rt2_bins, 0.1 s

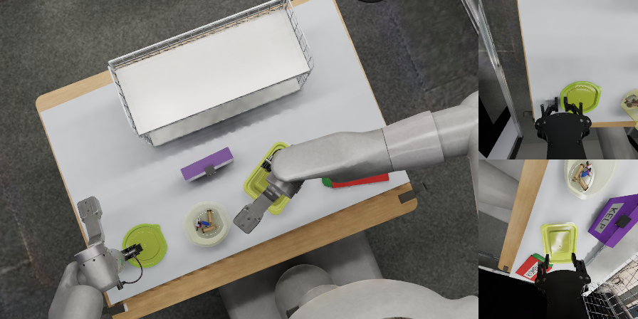R 304 -22 114, 0 1 -100, 87 50 0, 58. L 277 381 18, 1 -1 -100, 6 -100 1, 15. Camera 285 88 1378, 7 -3 -100, -38 -92 0

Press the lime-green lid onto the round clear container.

0 128 128 128 128 128 128 46 128 128 129 128 128 128 193
